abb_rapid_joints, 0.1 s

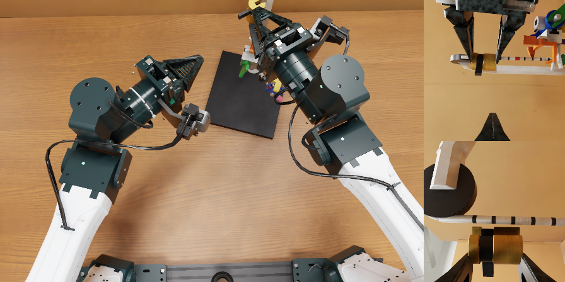R joints 25 78 67 15 -7 91, 409 -45 431, 86 51 6, 5 3 -100, 37. L joints -16 68 60 8 34 90, 346 57 417, 65 -76 1, -1 -1 -100, 0. Camera 34 43 928, 32 -1 -95, -3 -100 0
T_ROB_R: MoveAbsJ [24.8,77.9,66.6,14.7,-7.2,90.6], vmax, fine, tool0;
T_ROB_R: g_MoveTo 37.0;
T_ROB_L: MoveAbsJ [-15.8,67.6,60.0,7.6,34.4,89.9], vmax, fine, tool0;
T_ROB_L: g_MoveTo 0.0;

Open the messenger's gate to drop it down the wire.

T_ROB_R: MoveAbsJ [24.8,78.4,65.2,15.4,-6.7,90.8], vmax, fine, tool0;
T_ROB_R: g_MoveTo 0.0;
